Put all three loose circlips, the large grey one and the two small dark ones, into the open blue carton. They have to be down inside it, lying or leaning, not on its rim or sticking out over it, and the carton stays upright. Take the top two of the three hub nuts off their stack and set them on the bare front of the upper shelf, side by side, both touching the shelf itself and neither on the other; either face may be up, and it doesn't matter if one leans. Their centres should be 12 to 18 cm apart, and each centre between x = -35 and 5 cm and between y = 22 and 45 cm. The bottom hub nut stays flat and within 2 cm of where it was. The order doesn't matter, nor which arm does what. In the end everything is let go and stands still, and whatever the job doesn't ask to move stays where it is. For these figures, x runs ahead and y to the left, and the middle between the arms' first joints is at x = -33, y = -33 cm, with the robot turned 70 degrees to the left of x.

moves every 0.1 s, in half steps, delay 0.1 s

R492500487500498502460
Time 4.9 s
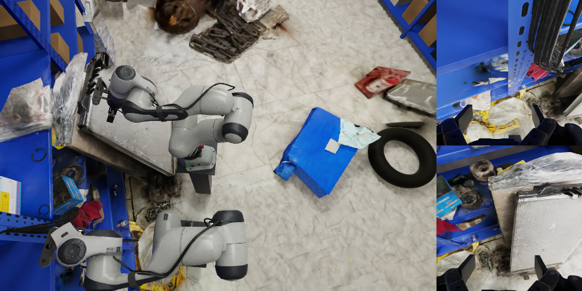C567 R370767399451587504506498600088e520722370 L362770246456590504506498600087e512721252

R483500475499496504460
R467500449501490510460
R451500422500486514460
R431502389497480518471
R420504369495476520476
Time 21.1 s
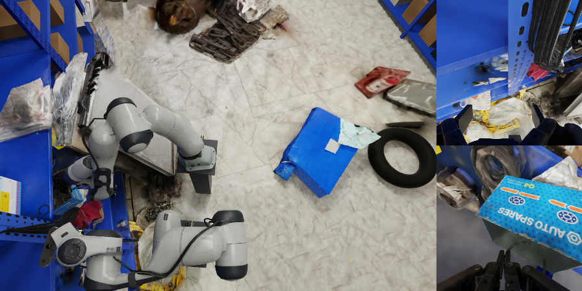C567 R292815315423561481553544428005e416710352 L362770246456590504506498600087e512721252

R443548458496496501495
R450546456496494501495
R454542457494494501495
R455542459494496499495
R465536465494496499495
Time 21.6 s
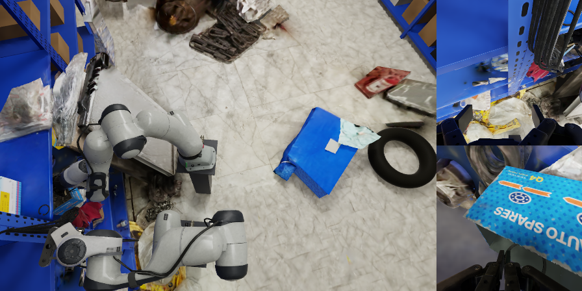C567 R285820314423561481553545428005e409715349 L362770246456590504506498600087e512721252

R473530466494496499495
R482526467494496499495
R486522468494494499495
R488522468494494499495
R490520468494496499495
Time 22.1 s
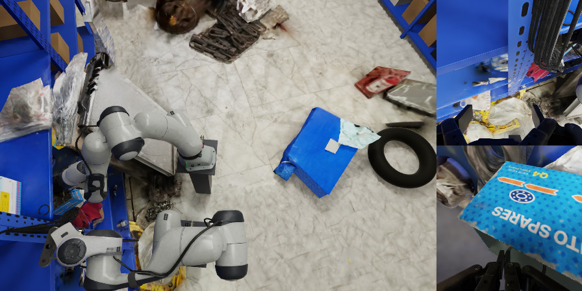C567 R283822313423560480553545428005e407718348 L362770246456590504506498600087e512721252

R490520474
R491516480
R494508487
R497500495
R500496502
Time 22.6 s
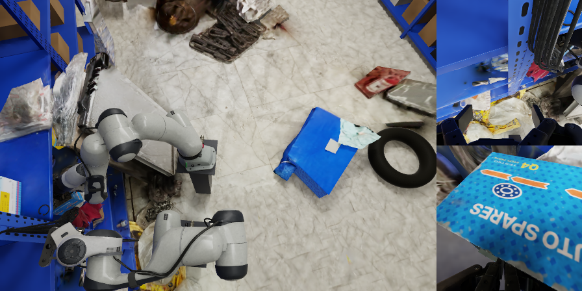C567 R281825309423560478554543428005e404720348 L362770246456590504506498600087e512721252

R504494503
R506494503
R506496503
R506496503
R506496501
R506496503
R506496501
R506496503
R506496503
R506496503
R506498503
R506500503
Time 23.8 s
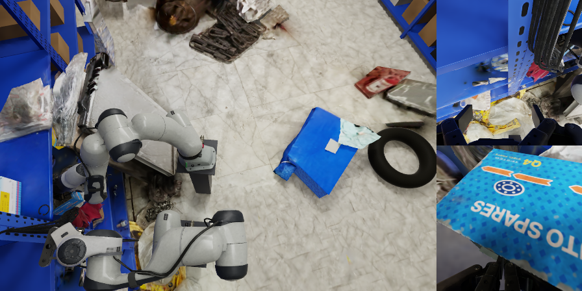C567 R281824309423560478554543428005e404721348 L362770246456590504506498600087e512721252

R506502503
R504502501
hold
hold
hold
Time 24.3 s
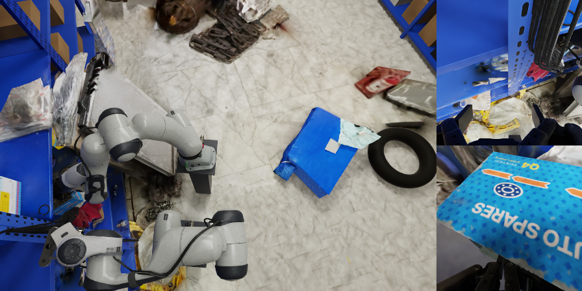C567 R282824309423560478554543428005e405720348 L362770246456590504506498600087e512721252

hold
R500500500502500500517
R500500500502500500517
R508492503502500500517
R518486505502500500505
R527478508
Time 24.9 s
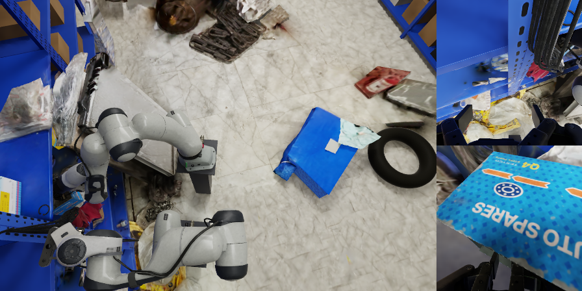C567 R282824310423560478554543428022e405719348 L362770246456590504506498600087e512721252

R535472509
R541468508
R543468508
R555460514498502498500
R566454520
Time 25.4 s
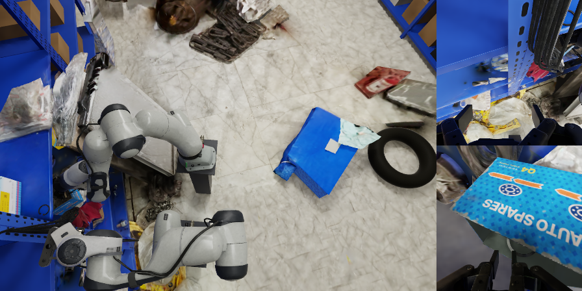C567 R288819310423560477555543429023e411714351 L362770246456590504506498600087e512721252

R583446528495508495500
R598442534491512493500
R618440537495510493500
R632440539499504494500
R632440535518486499500
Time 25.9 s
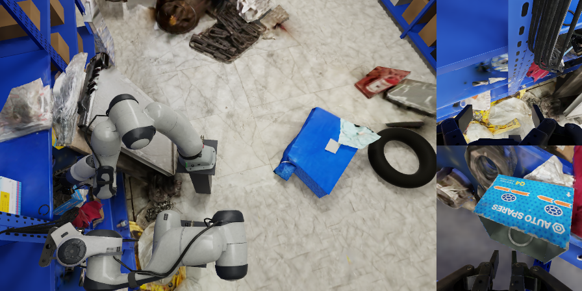C567 R303809316424561479553540425023e423704357 L362770246456590504506498600087e512721252

R629440531538468505500
R608442520555452514500
R590442509562442519500
R567446499568436522500
R551448493570432522500
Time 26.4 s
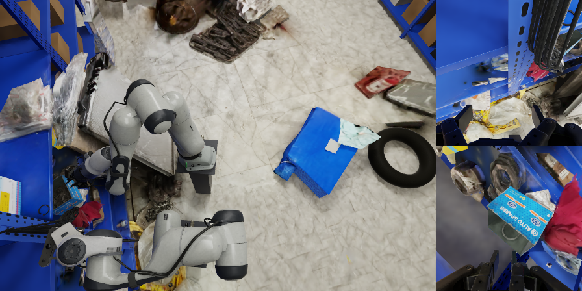C567 R322800318426563476566564462023e441695367 L362770246456590504506498600087e512721252

R543446484569430524500
R540440475567428524500
R539430467564424521500
R538420463560420517500
R533402454557416510500
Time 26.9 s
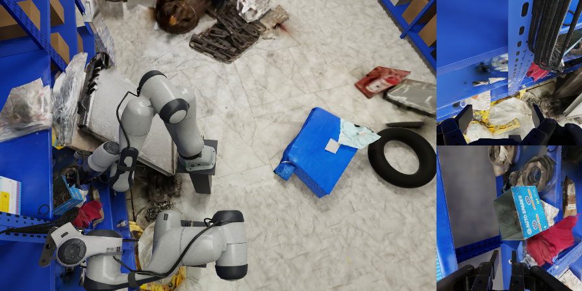C567 R330792313431566469560575528023e454693375 L362770246456590504506498600087e512721252

R526386445554412504500
R513378439552412501500
R499378437550410503500
R481394437545408509500
R465414436540408514500
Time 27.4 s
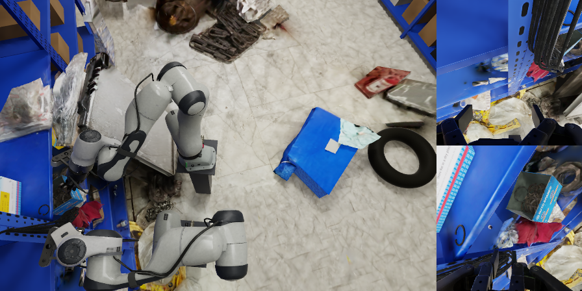C567 R338774303453579460526556579023e466693384 L362770246456590504506498600087e512721252

R451438434533406521500
R439456431531406527500
R430476427528406532500
R425488420525408536500
R421496418520408541500
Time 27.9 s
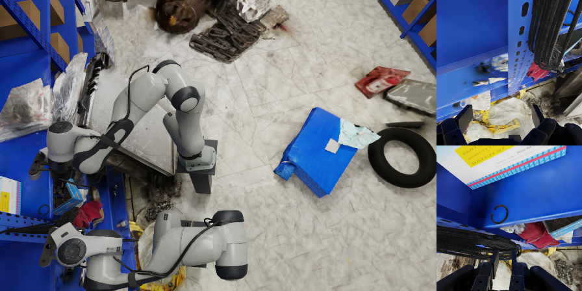C567 R335764295468582452464536586023e459693385 L362770246456590504506498600087e512721252

R421500418520410545500
R423504420518412547500
R424506424515416549500
R431504434510432542500
R436504442507446535500
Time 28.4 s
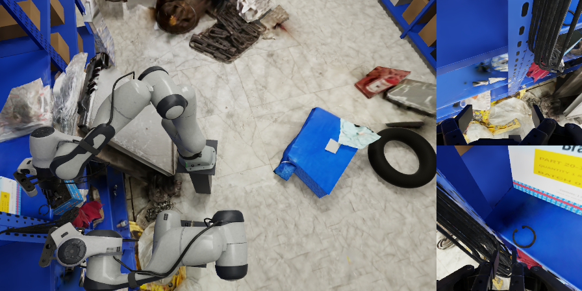C567 R328765285475579445415509552023e449693377 L362770246456590504506498600087e512721252

R448502456503468523500
R456498465500484512500
R464496473499494506500
R467494477
R467494479
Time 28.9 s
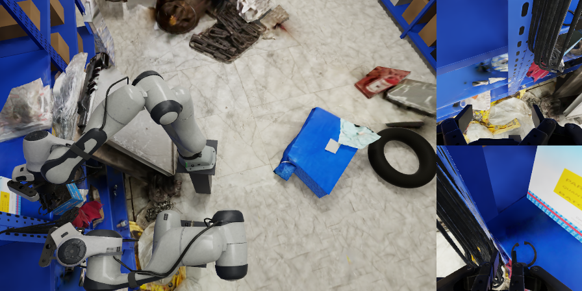C567 R325766282476579443408500539023e444694373 L362770246456590504506498600087e512721252

R467496479
R468500481
R476502484
R485504490
R494500497
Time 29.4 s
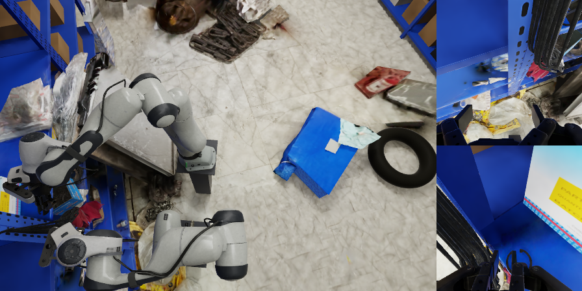C567 R321766279475578443408500539023e442695371 L362770246456590504506498600087e512721252

hold
R505494505
R505494505
R507496505
R507496505
R507496505
R507496505
R508496503
R508498503
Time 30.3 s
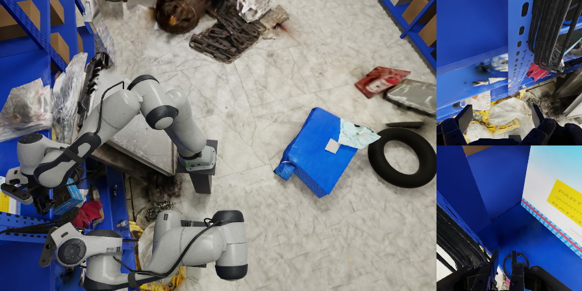C567 R320766279475578443408499540023e441695369 L362770246456590504506498600087e512721252

R508500503
R508504503
R508504503
R504504503
hold
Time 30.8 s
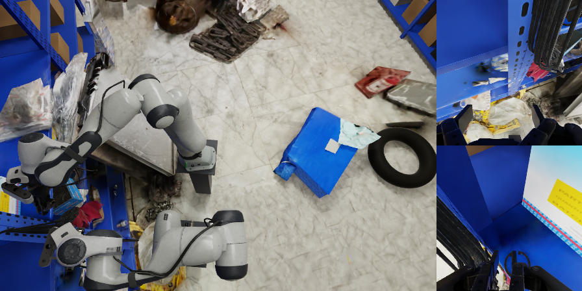C567 R321766280475578443408500540023e442695370 L362770246456590504506498600087e512721252

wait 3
R496504497
R493510495
R493518495
R493524495
R490528497
